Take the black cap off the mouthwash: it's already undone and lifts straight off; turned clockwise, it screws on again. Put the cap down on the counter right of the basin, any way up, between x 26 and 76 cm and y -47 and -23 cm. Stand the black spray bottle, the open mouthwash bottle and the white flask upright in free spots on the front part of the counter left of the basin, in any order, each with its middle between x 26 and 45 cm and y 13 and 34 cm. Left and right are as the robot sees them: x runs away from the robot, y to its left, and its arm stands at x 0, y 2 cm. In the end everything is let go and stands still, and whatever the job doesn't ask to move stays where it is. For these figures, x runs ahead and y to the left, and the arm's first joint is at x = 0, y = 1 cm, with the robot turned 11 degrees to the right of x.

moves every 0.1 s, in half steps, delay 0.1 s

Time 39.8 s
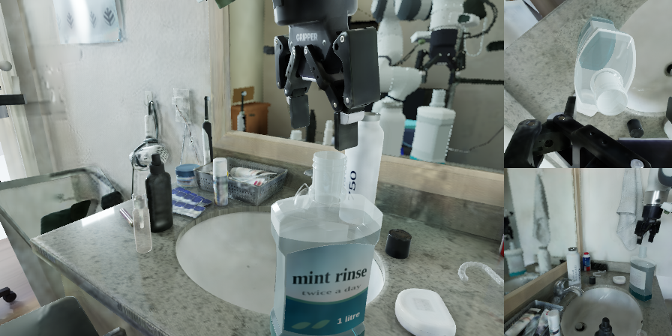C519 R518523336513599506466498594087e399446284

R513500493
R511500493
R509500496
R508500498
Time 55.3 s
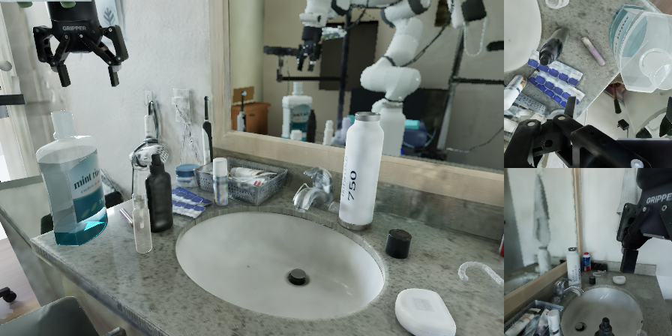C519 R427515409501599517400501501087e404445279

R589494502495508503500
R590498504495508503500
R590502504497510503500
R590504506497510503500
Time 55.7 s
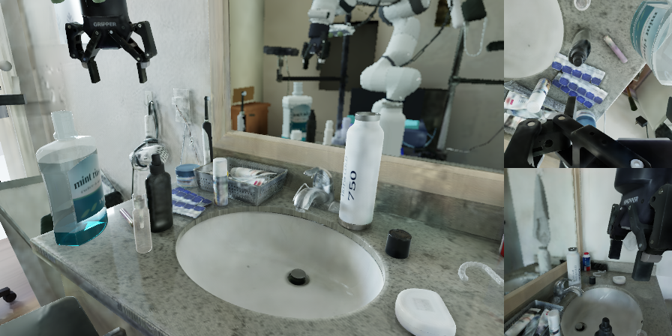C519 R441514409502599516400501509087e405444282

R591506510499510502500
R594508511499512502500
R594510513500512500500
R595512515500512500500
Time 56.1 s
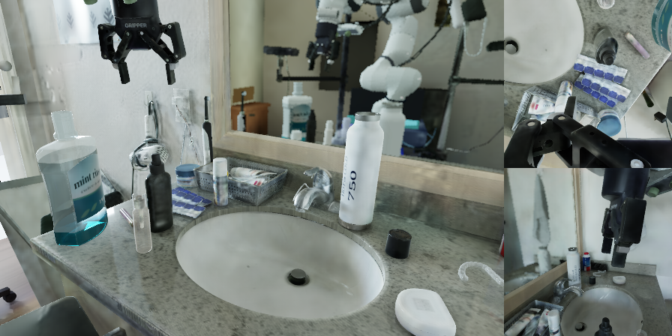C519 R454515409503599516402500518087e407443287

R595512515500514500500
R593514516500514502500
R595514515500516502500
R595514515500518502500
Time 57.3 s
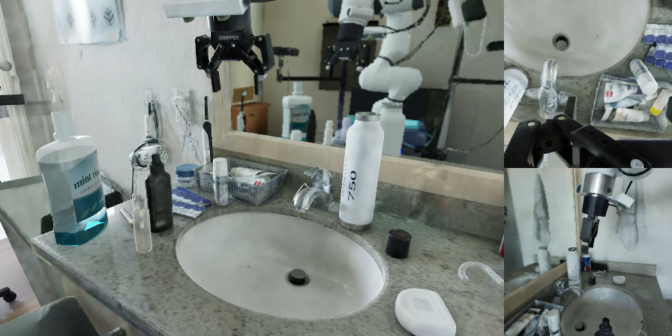C519 R496520411509598518411500546087e420441302

R597512517502518500500
R597512517502518500500
R599514516502518500500
R599514516502518500500
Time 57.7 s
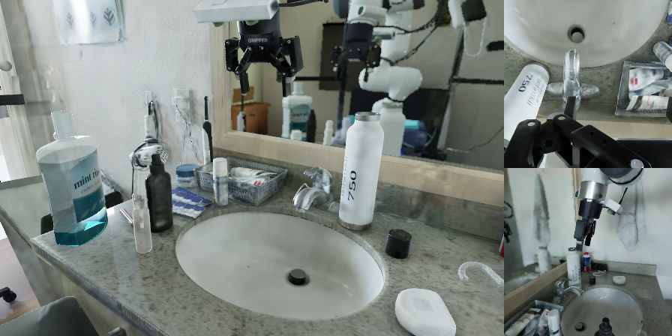C519 R509520412512598519416500554087e426441307

R599514516502516500500
R600514518500516498500
R600514518500514498500
R600514518500514498500
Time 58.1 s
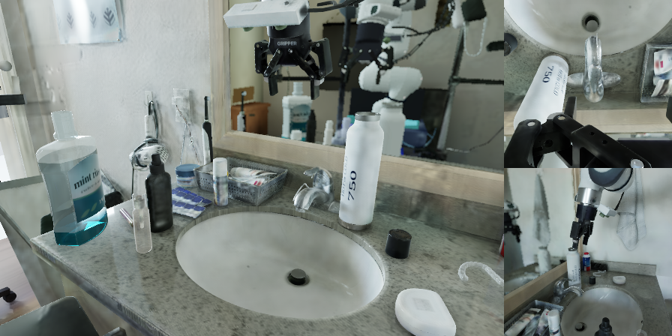C519 R523521413515597519421500562087e433442313

R600514518502514500500
R601514518502514500500
R601516518502512500500
R596516519500510498500
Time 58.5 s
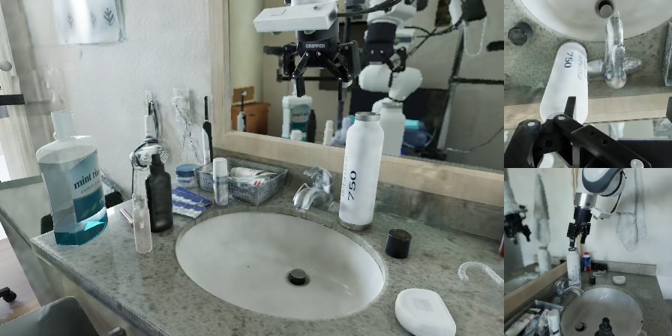C519 R537522414517597519426500567087e440445318

R573514519500506498500
R562514517
R553512515500504500500
R549510512
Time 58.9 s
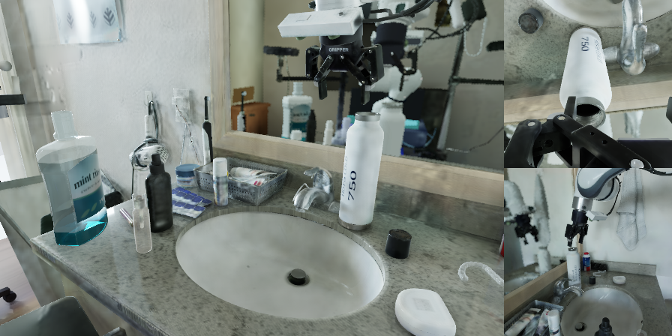C519 R546524415518596519428500570087e446447322

R537508509
R531510509
R525510510
R525510508
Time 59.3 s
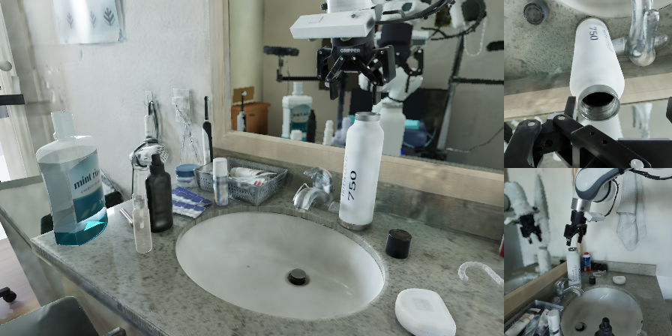C519 R551524416519596520430500571087e449449324

R520510507
R520510505
R520510505
R519510503497496503500
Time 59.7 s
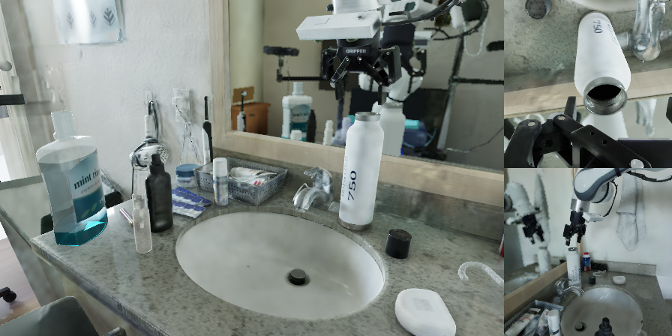C519 R554524416520596520430500572087e451450325

R513510503495496503500
R507510502495496503500
R502510501495496503500
R500508500497494503500
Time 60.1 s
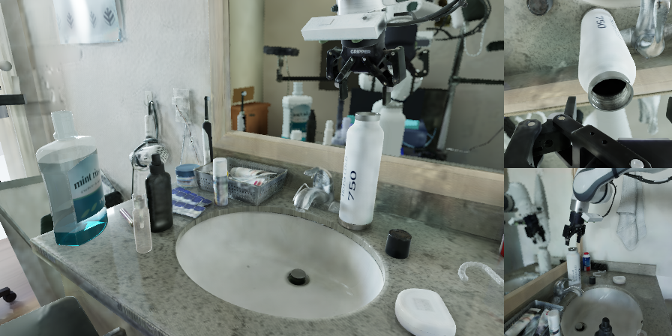C519 R556524417520596520430500572087e452451326

R500508500497494503500
R500508500497494503500
R500508500497496503500
R500506502
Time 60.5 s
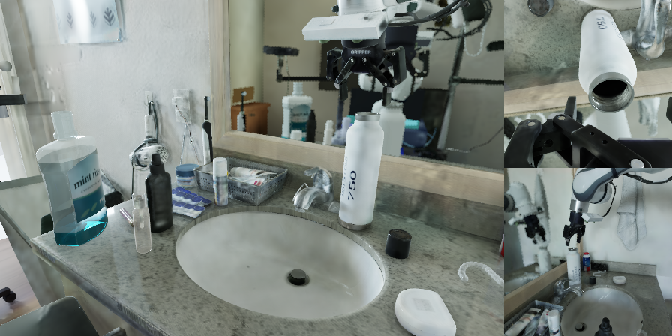C519 R556525417519596519430500571087e453451326

R500504502
hold
hold
R497498503
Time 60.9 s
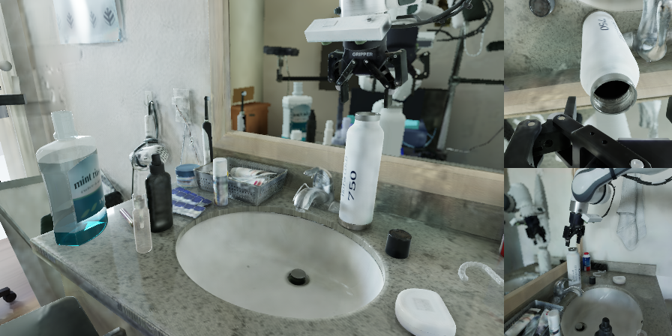C519 R557525417518597518429500570087e453451327

R496498501
R496498501
hold
hold
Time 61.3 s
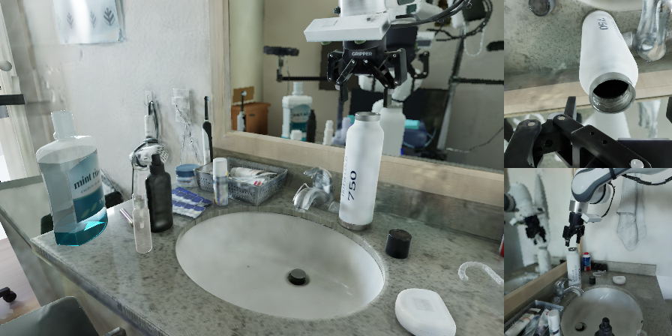C519 R556525417518597519429500570087e453452327

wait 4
R500504498
R503508495
R507520496
R512530497
R512540499
R513544503
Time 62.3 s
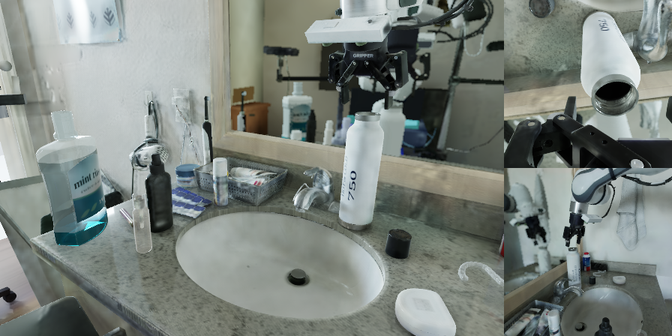C519 R557527416517597518429500571087e454452327

R514540505
R512534505
R509524504
R507516502
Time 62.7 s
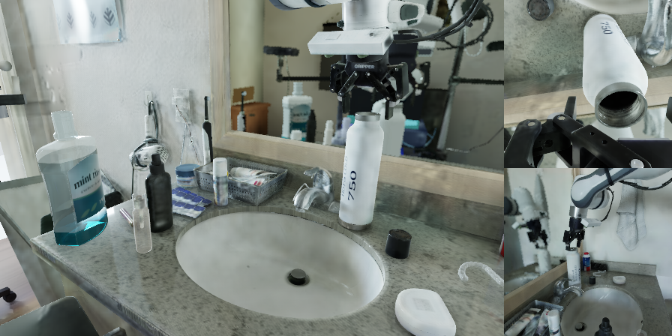C519 R558532417517597517429500571087e455453328

R507510502503498495460
R504508501503498495460
R504508499501498498460
R501506498502500500460
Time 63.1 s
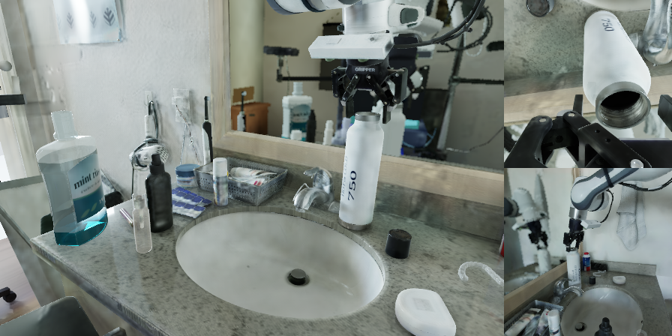C519 R559533417518597518429500570065e456453328

R500502498500500500460
R500498498500500500460
R499500496500500500460
R499500496500500500460
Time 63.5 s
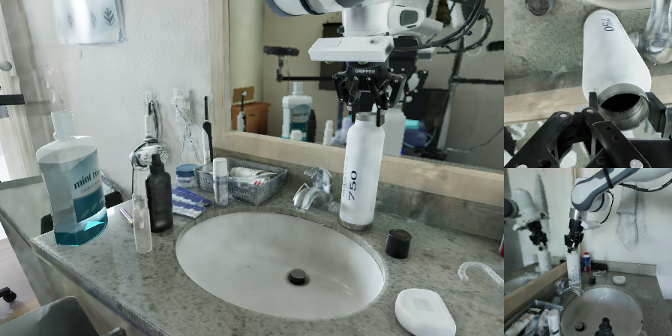C519 R559533417518596519429500570050e456453328

R499500496500500500460
hold
hold
hold
hold
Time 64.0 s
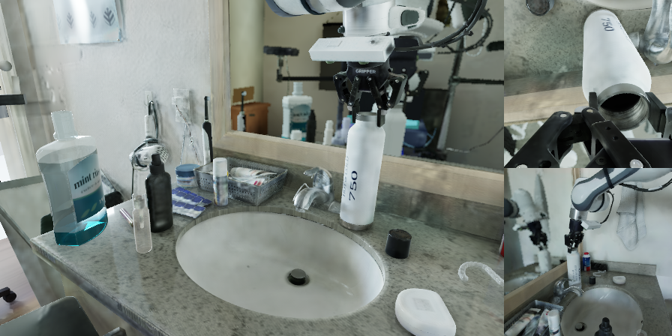C519 R559533417518596519429500570050e455452327

R498490499
R498480499
R485460483
R475440467
R463422452
R455410443
R462426456
R470448472
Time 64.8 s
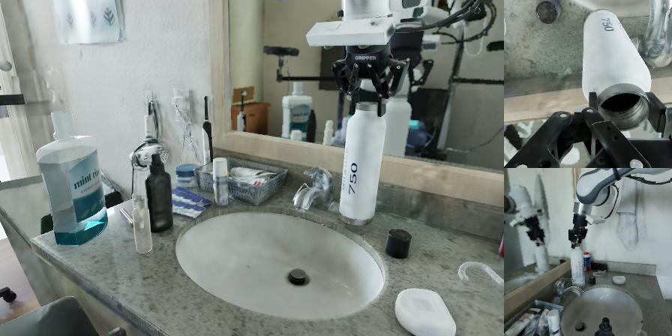C519 R555524410519596519429500570050e451449324

R481470488
R489484497
R494488501
R497484503
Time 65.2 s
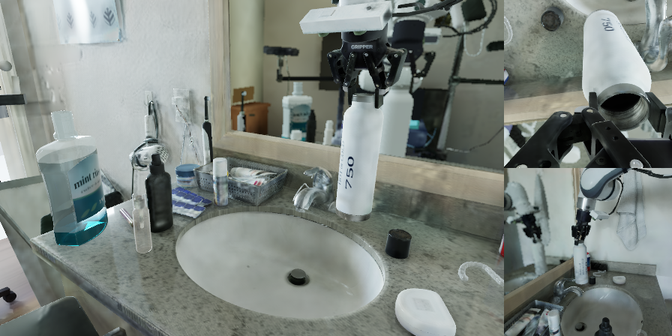C519 R553523408519597518429500570050e448447321

R499482504
R499484504
R499486504
R501490506
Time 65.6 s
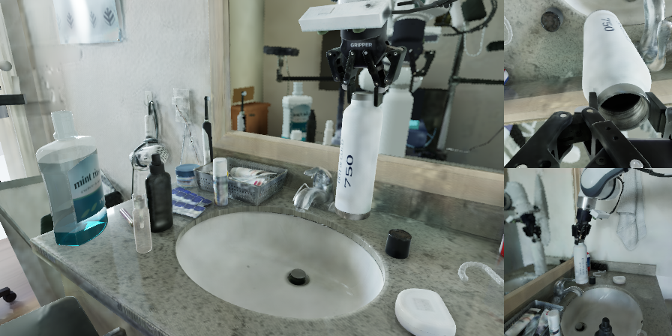C519 R553521408519596519429500570050e447447321

R503496505
R503500505
R503502505
R503504503
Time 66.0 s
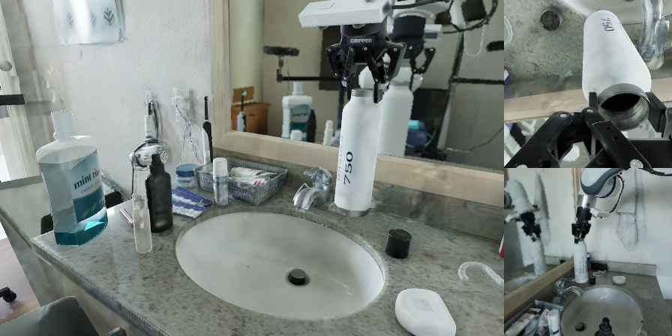C519 R552520408518596519429500570050e447447321

R503504503
R505504503
R505504503
R505504503
R504502501
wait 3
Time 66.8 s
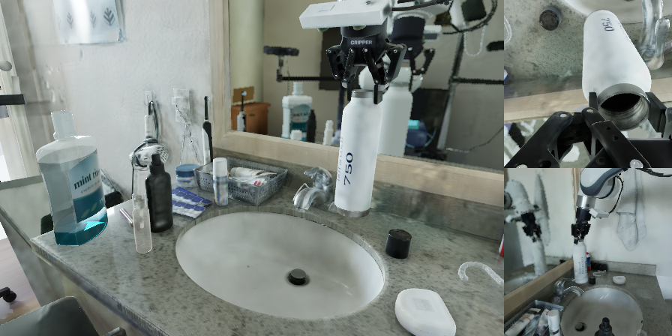C519 R553521409518596519429500570050e447447321

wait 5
R485500491
R473500482
R450500465
R426500451
R406500439
R396498433
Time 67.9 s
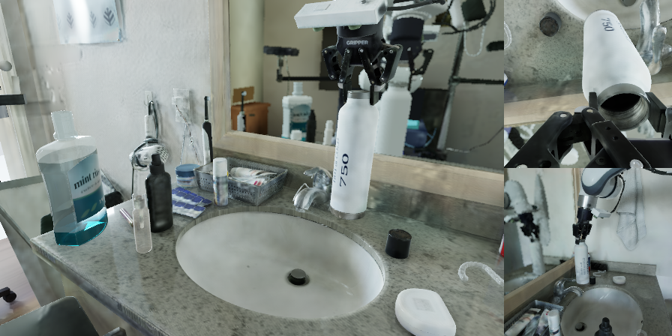C519 R548521406517597518429500570050e443446318

R390498433
R391500435
R390504439
R389506444503504495490
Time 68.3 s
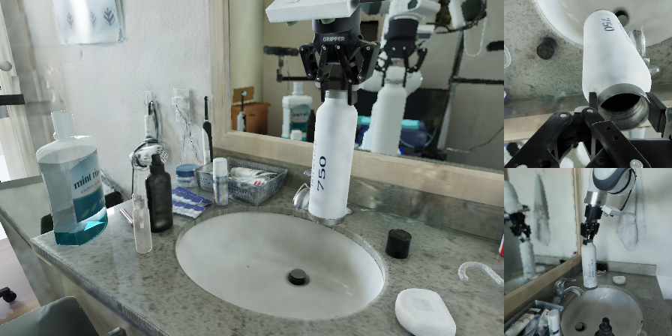C519 R535520398516597518428500569050e433442310

R390508448503504495490
R389508452503504495490
R391506453503504495490
R392506455505504495490
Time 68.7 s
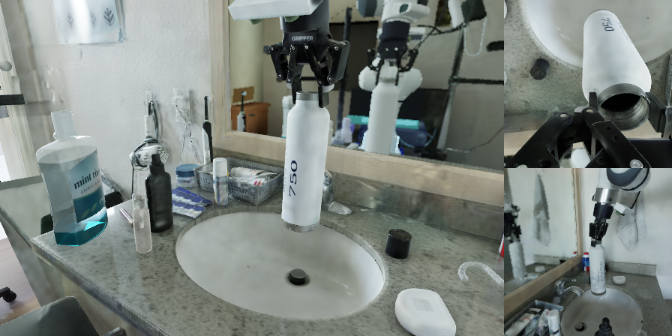C519 R521520393515597517427499569050e422441301

R392506455505506495490
R392508457502506493490
R392508457502506493490
R392508457502506493490
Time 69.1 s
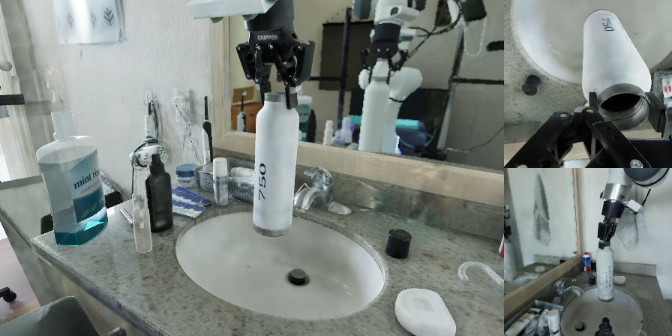C519 R507520389516597518427499569050e412442293

R394508455503506495490
R393508451501506496490
R394508448501506496490
R394506448501506496490
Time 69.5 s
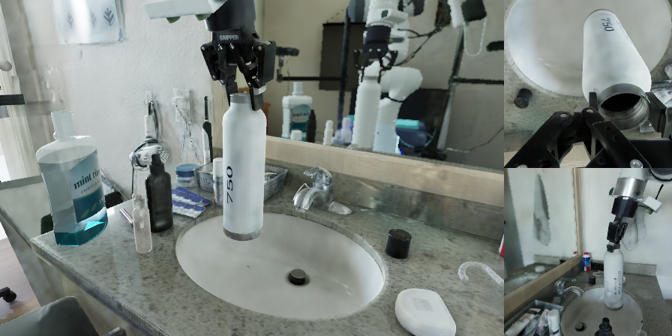C519 R493520385516597518427499569050e402445284

R396506448501506496490
R398508449501506496490
R400508449500506494490
R403510450500506494490
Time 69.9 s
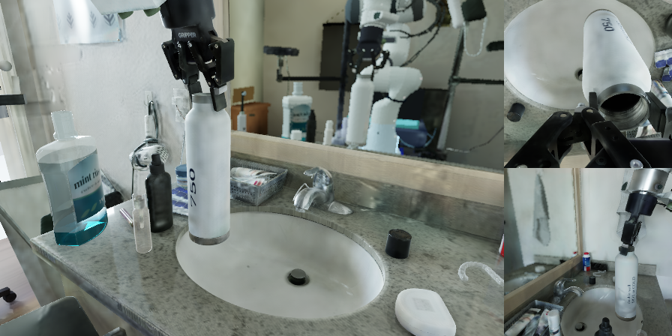C519 R478519381515597519427498568050e393451274

R403510450500508494490
R405510452502508493490
R406508454502508493490
R409508457502508493490
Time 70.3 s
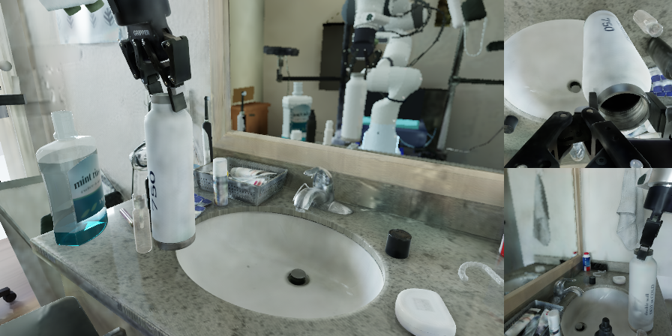C519 R463519376515597519426498568050e386459265

R410510461502508493490
R413510466500508494490
R413510475500508494490
R416510484500510494490
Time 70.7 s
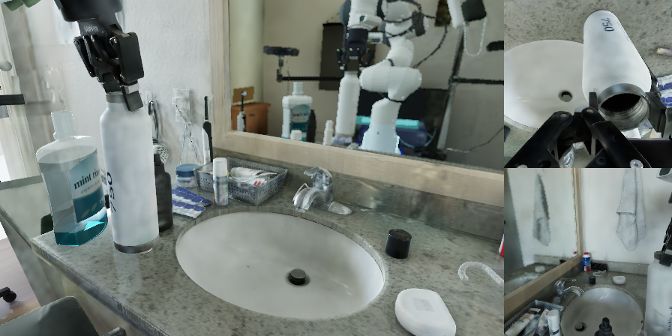C519 R448518373515597519426498567050e382467256

R419512500500510494490
R425512513500510494490
R436516531500510494490
R443518545500510494490
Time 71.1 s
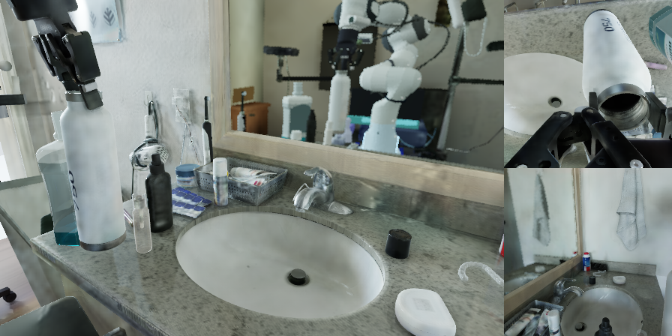C519 R434518375515597520426498567050e381471252

R457528556500510494490
R471534565500510494490
R488534557499510496490
R500538541498510499490
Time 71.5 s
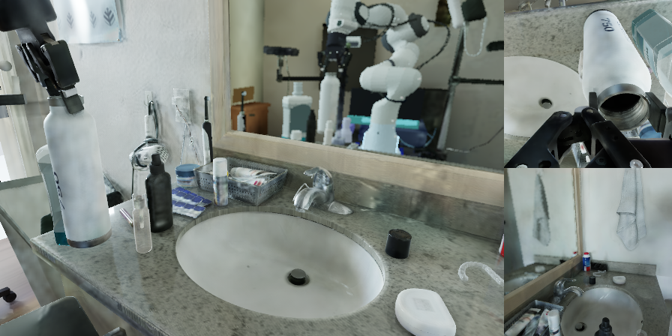C519 R426521382517597520426499567050e381470253

R508538531500508498490
R514540521500508498490
R516540514501508496490
R518536508501510496490
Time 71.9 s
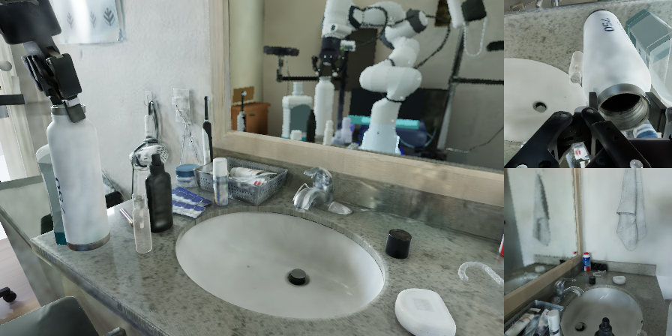C519 R425525385515597519426499567050e383466256

R519536503503510495490
R519536503503510495490
R519536501502510493490
R519536501502508493490
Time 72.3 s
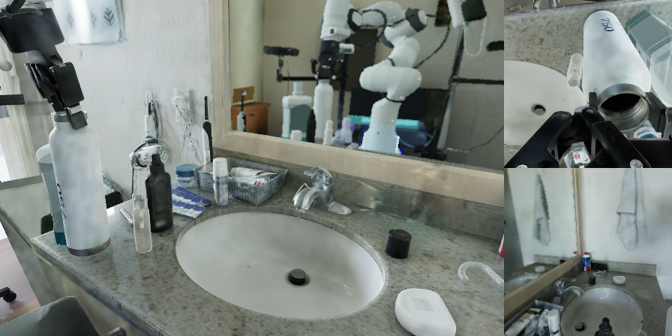C519 R425528386515597518426499568050e383466257

R519536501502508493490
R519532501503508495490
R519530501503508495490
R519526501503508495490e485508506
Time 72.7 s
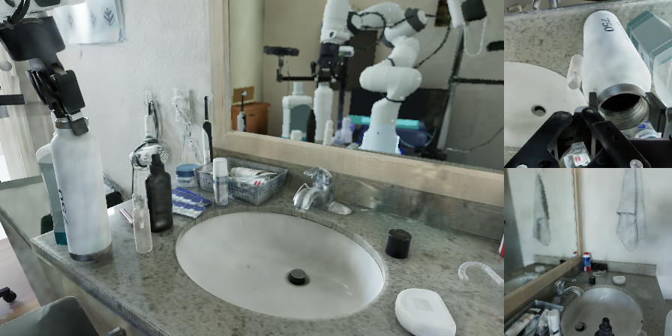C519 R425530386516597518426499567050e383466257

R519522501503508495490e483508506
R519518501502508493490
R523516500502508493490
R525516500502508493490
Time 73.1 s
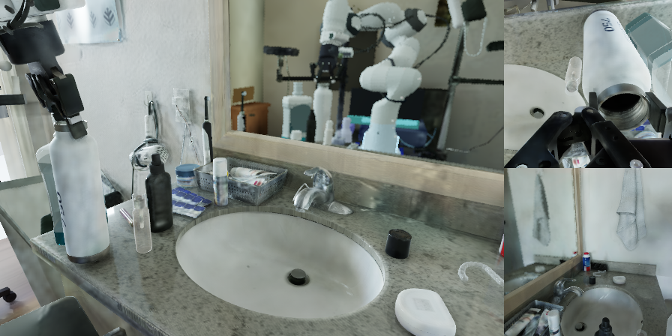C519 R424531386515597518426499567050e382466257

R525514500502510493490
R525512500502508493490
R520508499501506496490
R512502499
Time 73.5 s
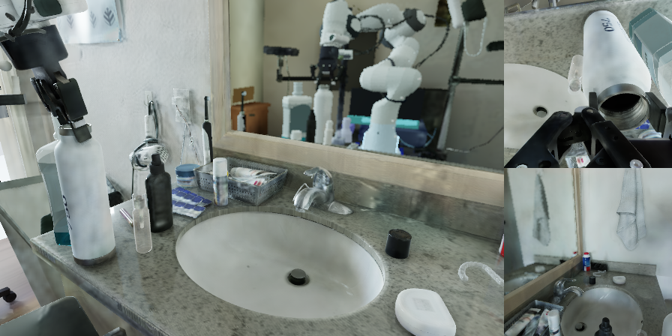C519 R426533386518597519428500569050e381466258

R505500497
hold
hold
hold
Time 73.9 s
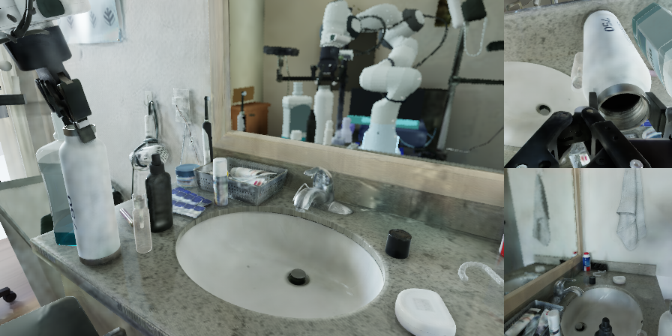C519 R427533386518597519429500570050e381466258

hold
hold
hold
hold
R498500499500500500528
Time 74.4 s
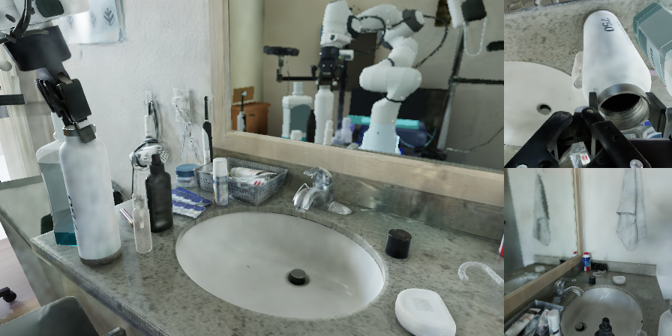C519 R427533386519596519429500570050e380467258

R498500499500500500528
R498500499500500500528
R498500499500500500522
R498502499498500500513
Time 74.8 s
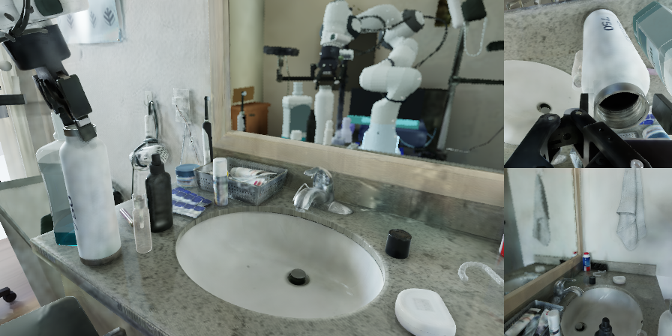C519 R427532386519596519429500570074e380467258

R498504499
R498494499
R498482499
R498454499
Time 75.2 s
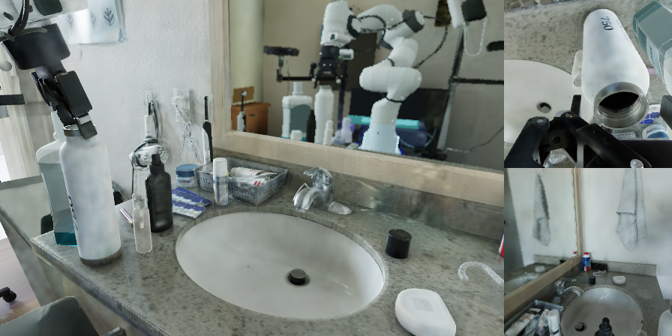C519 R427532386519596519429500570078e380467258

R498426499
R502406500
R508396498
R514422498
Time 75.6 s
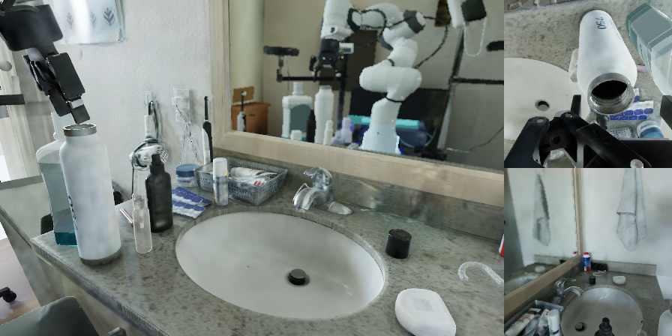C519 R425523386518596520428499570078e380467257

R516450498
R518476498
R518488498
R518490498
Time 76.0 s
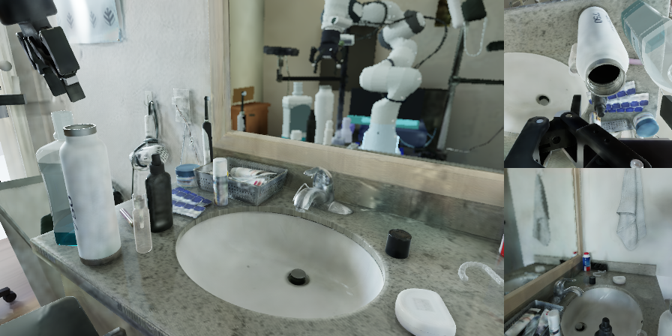C519 R425518386518596520429499570078e380467258

R515490500
R507492502
R503496503
hold
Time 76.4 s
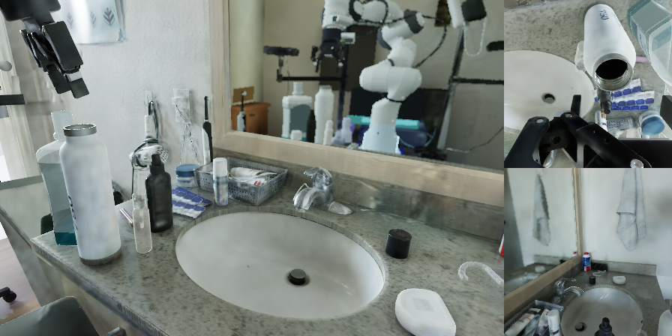C519 R427516386519596519429500571078e380467258

hold
hold
hold
hold
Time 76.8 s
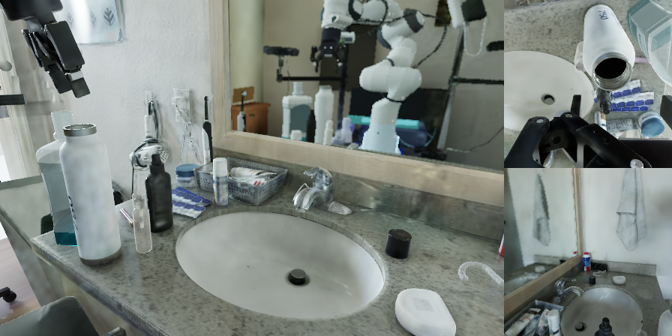C519 R427516386519597518429500570078e380466259

hold
hold
hold
hold
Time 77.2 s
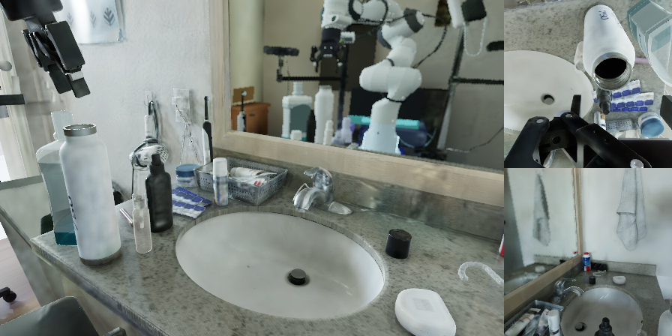C519 R427516386519597518429501570078e380466259

hold
hold
hold
hold
